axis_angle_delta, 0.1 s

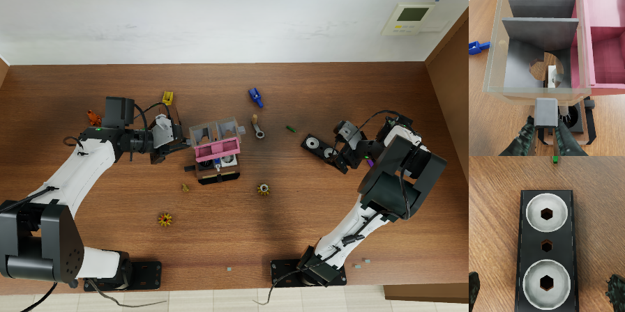R 362 -376 52, 39 51 -76, 79 -62 -1, 93. L 322 81 180, 22 -82 -53, -98 -17 -15, 14. Camera -46 -36 878, 43 -2 -90, -2 -100 2

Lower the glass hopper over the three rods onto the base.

right rotation: -0.34 -0.67 -0.66 0.1; gripper: 9.4
left position: -0.1 0.1 -0.3; rotation: 0.77 0.61 0.19 2.6; gripper: 0.0
